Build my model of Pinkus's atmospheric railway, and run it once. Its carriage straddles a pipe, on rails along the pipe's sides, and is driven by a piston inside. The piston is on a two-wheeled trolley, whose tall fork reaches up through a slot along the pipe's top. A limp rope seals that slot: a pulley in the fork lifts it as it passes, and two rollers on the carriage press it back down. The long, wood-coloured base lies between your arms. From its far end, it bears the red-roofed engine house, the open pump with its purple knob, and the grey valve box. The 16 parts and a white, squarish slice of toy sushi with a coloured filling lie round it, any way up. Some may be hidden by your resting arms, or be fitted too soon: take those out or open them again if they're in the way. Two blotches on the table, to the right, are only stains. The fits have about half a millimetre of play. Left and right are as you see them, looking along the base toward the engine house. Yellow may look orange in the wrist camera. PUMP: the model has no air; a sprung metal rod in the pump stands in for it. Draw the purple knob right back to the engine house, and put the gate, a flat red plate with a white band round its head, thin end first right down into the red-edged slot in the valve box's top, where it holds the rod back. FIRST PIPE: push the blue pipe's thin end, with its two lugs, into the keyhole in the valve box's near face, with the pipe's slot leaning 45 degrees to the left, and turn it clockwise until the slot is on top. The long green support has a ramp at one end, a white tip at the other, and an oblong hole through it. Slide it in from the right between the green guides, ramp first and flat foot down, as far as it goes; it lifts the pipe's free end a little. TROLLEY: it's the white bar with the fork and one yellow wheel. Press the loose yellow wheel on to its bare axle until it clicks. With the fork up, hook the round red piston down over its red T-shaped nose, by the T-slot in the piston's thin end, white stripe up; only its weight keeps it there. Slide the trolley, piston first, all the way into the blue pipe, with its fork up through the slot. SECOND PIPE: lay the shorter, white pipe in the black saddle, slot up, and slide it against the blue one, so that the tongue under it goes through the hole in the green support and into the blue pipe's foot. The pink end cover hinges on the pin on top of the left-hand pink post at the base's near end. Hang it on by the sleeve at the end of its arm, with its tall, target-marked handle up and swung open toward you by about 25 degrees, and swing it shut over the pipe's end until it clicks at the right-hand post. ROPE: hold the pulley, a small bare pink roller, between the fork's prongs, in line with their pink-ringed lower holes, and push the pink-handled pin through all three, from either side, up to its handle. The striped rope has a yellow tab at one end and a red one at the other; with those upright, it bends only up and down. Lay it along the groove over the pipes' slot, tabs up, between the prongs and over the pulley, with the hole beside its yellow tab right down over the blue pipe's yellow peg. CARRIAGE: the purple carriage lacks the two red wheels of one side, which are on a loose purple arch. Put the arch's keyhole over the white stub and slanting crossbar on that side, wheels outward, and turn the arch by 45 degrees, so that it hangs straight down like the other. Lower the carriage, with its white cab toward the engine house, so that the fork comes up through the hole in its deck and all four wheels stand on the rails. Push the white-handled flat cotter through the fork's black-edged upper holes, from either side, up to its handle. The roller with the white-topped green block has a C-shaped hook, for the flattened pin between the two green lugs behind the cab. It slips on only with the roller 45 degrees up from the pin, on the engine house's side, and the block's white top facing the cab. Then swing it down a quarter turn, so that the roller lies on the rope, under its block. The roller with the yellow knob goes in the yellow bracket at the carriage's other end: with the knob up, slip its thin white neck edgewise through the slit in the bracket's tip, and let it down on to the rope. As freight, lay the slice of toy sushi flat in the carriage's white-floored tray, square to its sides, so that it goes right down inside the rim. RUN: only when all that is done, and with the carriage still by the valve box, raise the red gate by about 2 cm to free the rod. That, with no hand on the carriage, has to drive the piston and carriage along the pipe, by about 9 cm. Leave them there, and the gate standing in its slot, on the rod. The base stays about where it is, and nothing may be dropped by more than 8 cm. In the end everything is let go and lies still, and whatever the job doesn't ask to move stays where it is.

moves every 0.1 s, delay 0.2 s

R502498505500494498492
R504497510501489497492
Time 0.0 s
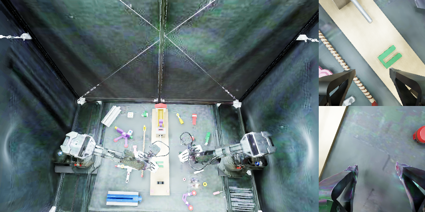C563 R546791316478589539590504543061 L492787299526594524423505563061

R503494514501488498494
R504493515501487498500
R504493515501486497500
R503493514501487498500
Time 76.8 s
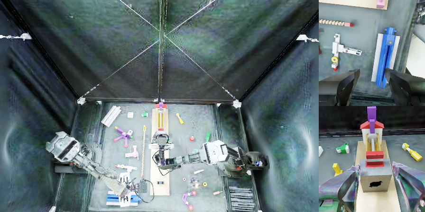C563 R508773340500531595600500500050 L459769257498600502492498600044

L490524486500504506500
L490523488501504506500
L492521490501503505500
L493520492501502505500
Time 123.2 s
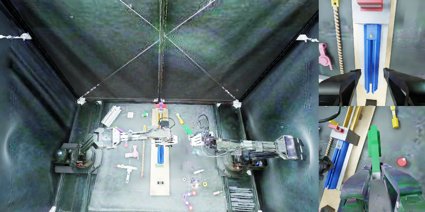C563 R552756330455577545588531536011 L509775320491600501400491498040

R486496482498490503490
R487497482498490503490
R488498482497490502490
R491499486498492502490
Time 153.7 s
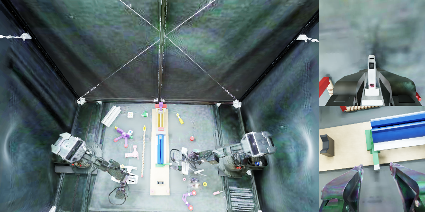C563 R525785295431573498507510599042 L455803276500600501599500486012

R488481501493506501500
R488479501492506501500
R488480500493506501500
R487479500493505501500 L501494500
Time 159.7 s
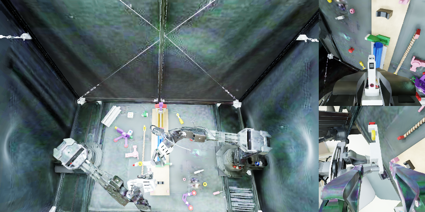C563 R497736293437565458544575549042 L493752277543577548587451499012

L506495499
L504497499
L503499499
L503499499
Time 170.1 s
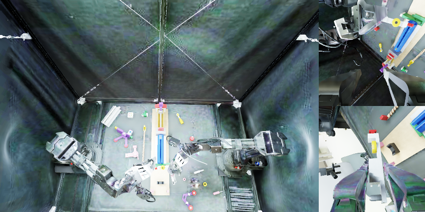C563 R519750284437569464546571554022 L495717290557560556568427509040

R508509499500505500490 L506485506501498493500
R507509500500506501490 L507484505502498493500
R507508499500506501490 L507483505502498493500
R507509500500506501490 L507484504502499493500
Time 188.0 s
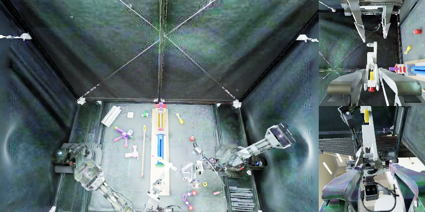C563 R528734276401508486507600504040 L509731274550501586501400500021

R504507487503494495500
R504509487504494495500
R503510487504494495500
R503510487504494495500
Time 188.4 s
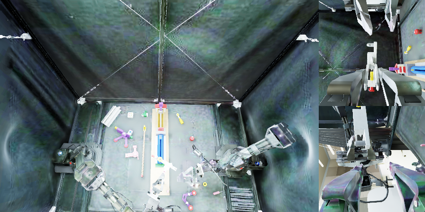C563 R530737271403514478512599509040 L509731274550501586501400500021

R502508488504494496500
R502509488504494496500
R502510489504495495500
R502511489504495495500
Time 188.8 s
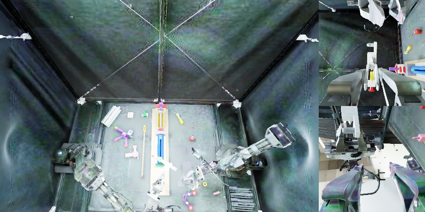C563 R532741267406521472517597515040 L509731274550501586501400500021

R502511488505494495500
R501509489504495495500
R501510490504495495500
R501509490504495495500
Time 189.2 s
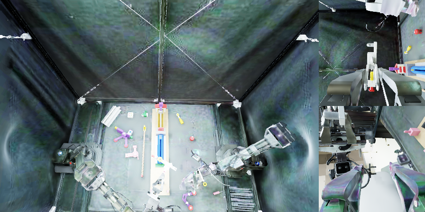C563 R533746264410529467522595523040 L509731274550501586501400500021

R502510490505495495500
R502510490505495495500
R501509490504496495500
R502510491504496495500
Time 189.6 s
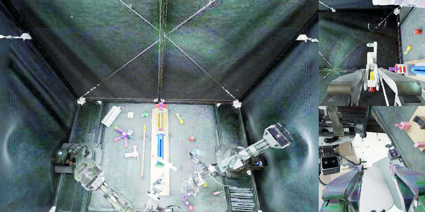C563 R535751261414537464527591530040 L509731274550501586501400500021

R502510491504496495500
R503510492504495495500
R503510492504496494500
R502510493504496495500
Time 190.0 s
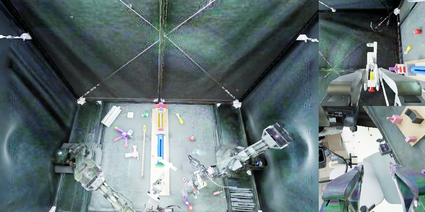C563 R537756258419545462531587538040 L509731274550501586501400500021

R503510493503496495500
R504510493503496495500
R504510493504496494500
R504511493504496494500
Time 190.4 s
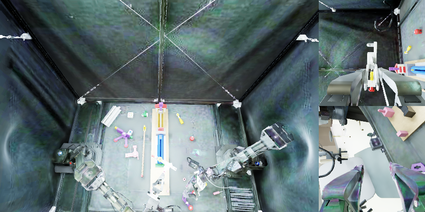C563 R540761257425553461535582545040 L509731274550501586501400500021

R504510494504497494500
R504509495504497494500
R505509494504497494500
R506509495504497494500
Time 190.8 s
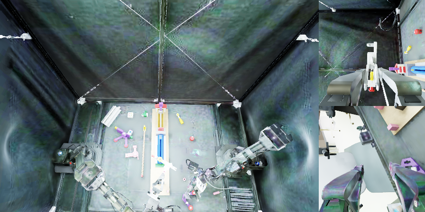C563 R542767255432561460538577552040 L509731274550501586501400500021

R505510495505497494500
R505509495505498495500
R506508495505497495500
R506508496506497495500
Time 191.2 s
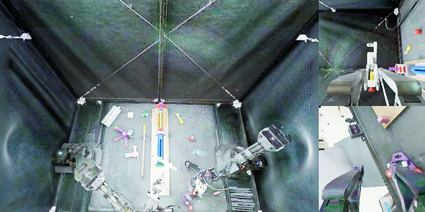C563 R545772255439568460542571557040 L509731274550501586501400500021

R507510497507496495500
R507510498506496495500
R505508498505497495500
R505507499504498494500
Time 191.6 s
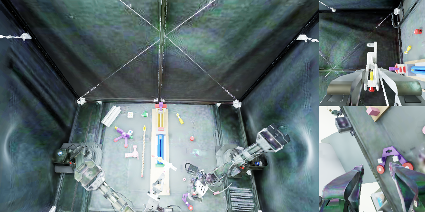C563 R549776254446576463544563564040 L509731274550501586501400500021

R507507499504498494500
R508508499504498493500
R509508499505497493500
R506506499504498494500
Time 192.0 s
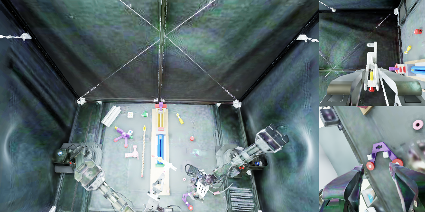C563 R553780255454582466546555570040 L509731274550501586501400500021

R507506499504499494500
R509506500504499494500
R509506501504499493500
R510507501505498493500
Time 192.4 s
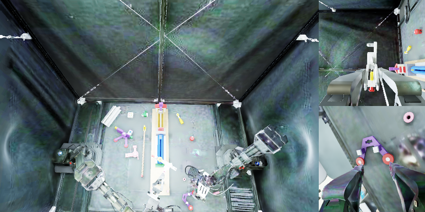C563 R557784255462587470547546575040 L509731274550501586501400500021

R507505501504499494500
R508504501504499494500
R509503502504500493500
R510504503505499493500
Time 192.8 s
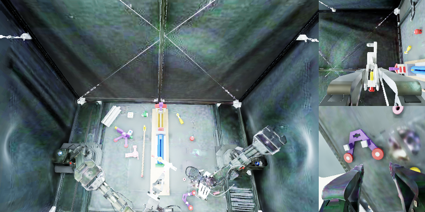C563 R561787257470592475548537579040 L509731274550501586501400500021

R511505503505499493500
R508503502504499494500
R507501502504500495500
R507501503504500495500
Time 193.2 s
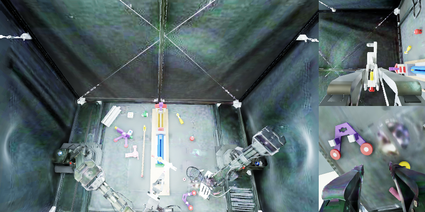C563 R566790259479596481549527583040 L509731274550501586501400500021

R508501503504500494500
R507501503504501495500
R506500502504501495500
R506500502503501496500
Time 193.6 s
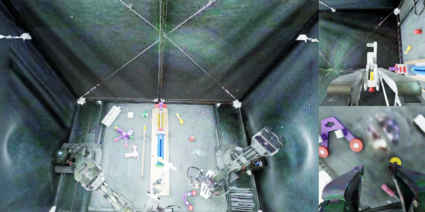C563 R570791261486598486549519585040 L509731274550501586501400500021

R504499501502501497500
R503499501502502497500
R503498501503502497500
R503498501503502497500
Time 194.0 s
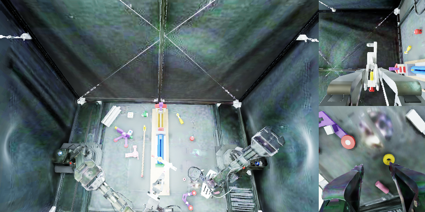C563 R572792262491599490549513586040 L509731274550501586501400500021

R502498500502501498500
R502498500502501498500
R502498500502502498500
R502498501502502498500
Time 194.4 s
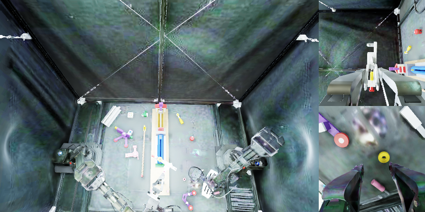C563 R574792263494600494549508587040 L509731274550501586501400500021

R503498501502502498500
R503498501502502497500
R502498500501502498500
R501498500501502498500
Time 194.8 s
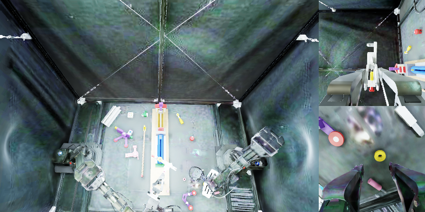C563 R576792264497600497550505587040 L509731274550501586501400500021

R503498500502502498500
R502498501502502498500
R501498499
R499498498
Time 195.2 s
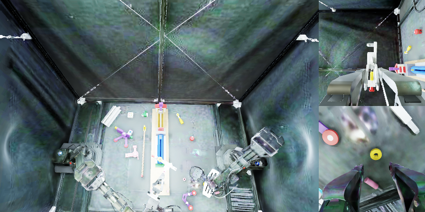C563 R578792265499600499550501587040 L509731274550501586501400500021

R498498498
R498498498
R497498498
R498498498
R498499498
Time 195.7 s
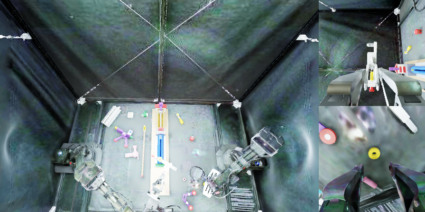C563 R578792265500600500550500587040 L509731274550501586501400500021

hold
hold
hold
hold
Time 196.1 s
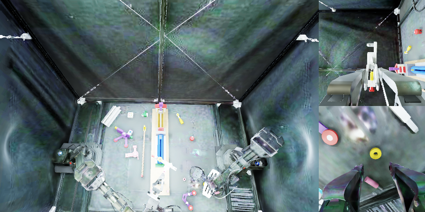C563 R577792265500600500551500586040 L509731274550501586501400500021

R500504501
R500508501
R501511502
R502512503
R504512505
R503511505
R504509506
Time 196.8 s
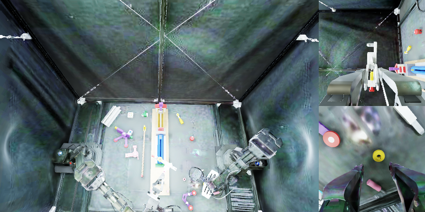C563 R577794264499600499551501586040 L509731274550501586501400500021

R503508506
R504509506
R504509506
R504509506
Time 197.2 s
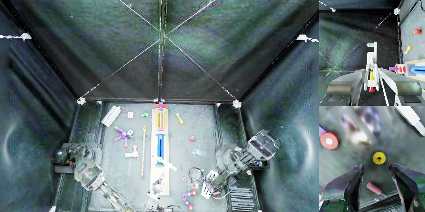C563 R577797264499600499551501586040 L509731274550501586501400500021

R504509506
R504508506
R504508506
R504507507
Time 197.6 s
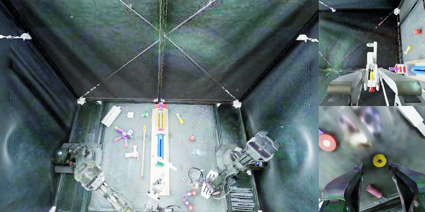C563 R577799264499600499550501586040 L509731274550501586501400500021

R504508507
R503508506
R504508506
R504508506
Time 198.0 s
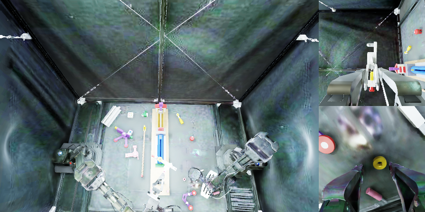C563 R577800264499600499550501586040 L509731274550501586501400500021

R504507506
R505506506
R504504506
R505503506
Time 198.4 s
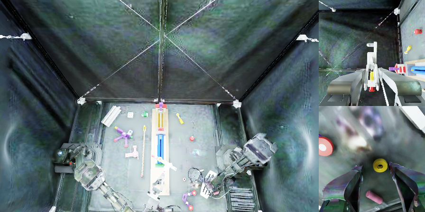C563 R577802264499600499550501586040 L509731274550501586501400500021

R504502506
R504502506
R503502505
R502501503
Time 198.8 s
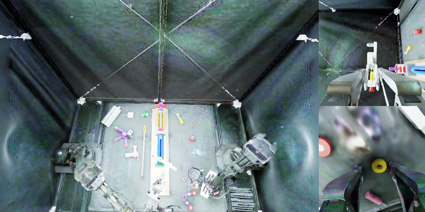C563 R577803265500600499551501586040 L509731274550501586501400500021

hold
hold
hold
hold
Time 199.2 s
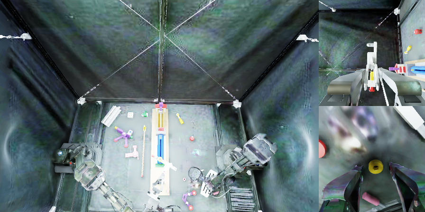C563 R578803266500600500551500586040 L509731274550501586501400500021

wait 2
R500500500500500500460
R500500500500500500460
R500500500500500500474
R500500500500500500479
R500500500500500500479
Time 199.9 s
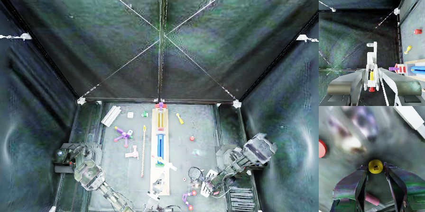C563 R578803266500600500551500586022 L509731274550501586501400500021

R500500500500500500479
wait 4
R499494500 L500500501499501503490
R499488500500499500490 L500501502498502505490
R499484501 L499500504497503507490
R497482499500498500490 L498499505497503507490
R495481498 L498500506497503508490
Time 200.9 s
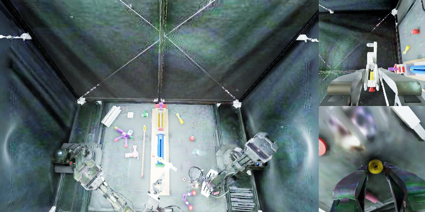C563 R578801266501600500550500586022 L510732274552504586504400502021

R494484497 L498501505497503507490
R490487498501494502490 L498500507496504508490
R486487499502490502490 L498500508496505509490
R483486500502488502490 L498501509495505511490
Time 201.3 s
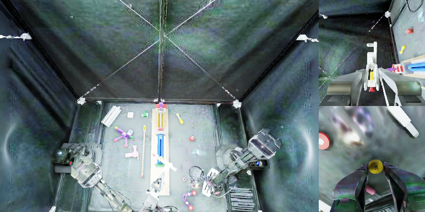C563 R578796267501600501548499588022 L509732275555511583513401505021

R485489500501491502490 L499501509496504509490
R484490500502490503490 L499502511495504509490
R483490500502487503490 L499502512494506510490
R481489500502486503490 L498502513493507511490
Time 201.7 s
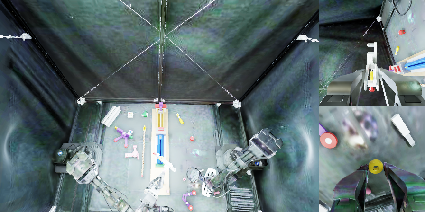C563 R574793268500600504537497593022 L509732276559521578524403508021

R480489501503486503490 L498503514493507511490
R480489501503486503490 L498504513493508511490
R481490501503486503490 L498505513493508511490
R481490501503486503490 L498505513492508510490
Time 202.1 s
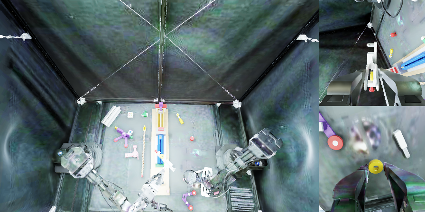C563 R570790269496600507520494598022 L508732278562535570537408513021

R480490502503486503490 L498505513492509510490
R480490502503486503490 L498506513492509510490
R480490502503486503490 L498507512492510509490
R480489501503486503490 L498510511492510508490
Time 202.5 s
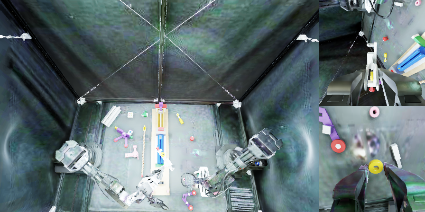C563 R565787270492599510502491600022 L507732281565548559549414515021

R481490501503486503490 L498511511492510508490
R481490501503487503490 L499512510491510508490
R479489501503486503490 L499514510491511507490
R480489501503486503490 L499515509491511506490
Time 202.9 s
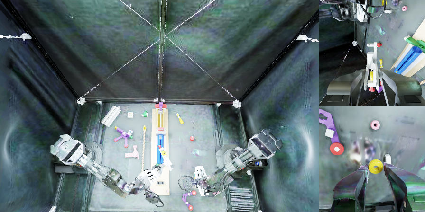C563 R560785272488599512484486598022 L507733284567559545559421515021

R479489501502486503490 L499517507491511505490
R480489502502487503490 L499518505491511505490
R480489501502487503490 L499519504491512504490
R480489501503487504490 L499520504490512503490
